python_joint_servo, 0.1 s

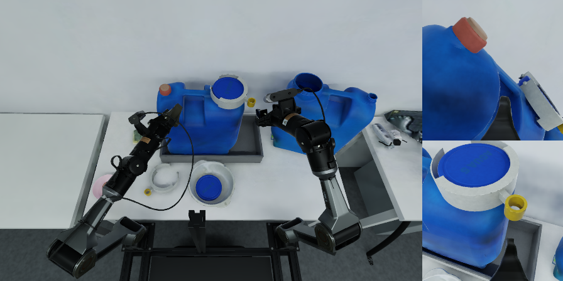R joints 22 73 -99 -4 64 1, 325 -174 426, 77 27 -57, 33 -94 0, 54. L joints -27 59 -55 -42 -1 -7, 330 138 412, 91 -42 1, -28 -60 75, 65. Camera -129 21 996, 51 -2 -86, 0 -100 2
right.servo_j([0.384, 1.275, -1.727, -0.063, 1.116, 0.013])
right.gripper.move(0.054)
left.servo_j([-0.474, 1.038, -0.961, -0.741, -0.018, -0.120])
left.gripper.move(0.065)

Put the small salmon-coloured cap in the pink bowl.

right.servo_j([0.386, 1.273, -1.727, -0.062, 1.121, 0.006])
left.servo_j([-0.299, 1.055, -1.140, -0.587, 0.316, 0.026])
left.gripper.move(0.066)
